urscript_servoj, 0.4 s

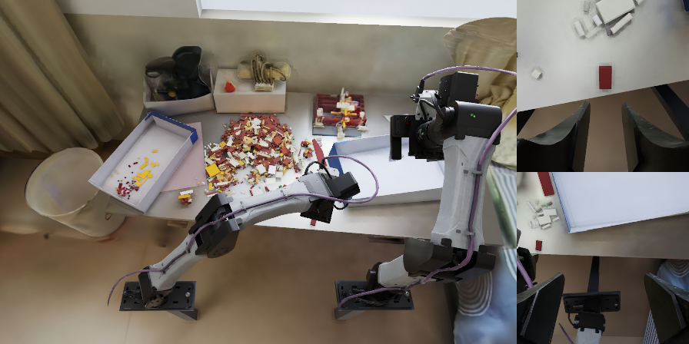R joints -12 85 110 -87 -4 -9, 274 -361 311, 47 -3 -88, -4 -100 1, 87. L joints -67 138 126 -61 -17 -48, 222 -156 67, 37 -14 -92, -30 -95 3, 34. Camera -152 -1 960, 51 2 -86, 0 -100 -2
servoj([-0.2132, 1.4921, 1.9267, -1.5213, -0.0745, -0.1612]) # right
rq_move(0) # right
servoj([-1.1769, 2.4015, 2.1941, -1.0683, -0.2945, -0.8299]) # left
rq_move(156) # left

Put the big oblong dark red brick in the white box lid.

servoj([-1.1821, 2.4226, 2.2208, -1.1181, -0.3123, -0.8491]) # left
rq_move(155) # left
